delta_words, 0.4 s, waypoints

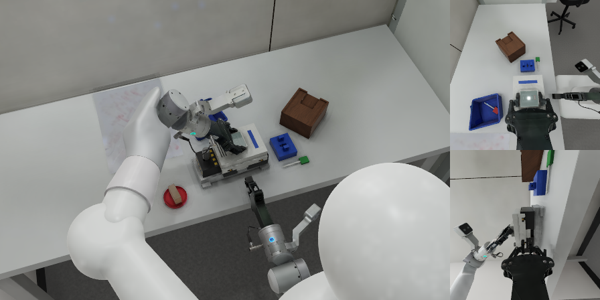R 61 1061 572, -32 0 95, 0 100 0, 11. L 25 1000 667, 61 76 23, 35 0 -94, 52. Camera 1119, 0 84 54, 100 0 0

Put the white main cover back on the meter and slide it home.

R right 0 open 1 L right 3 away 1 tipaway 0 close 40
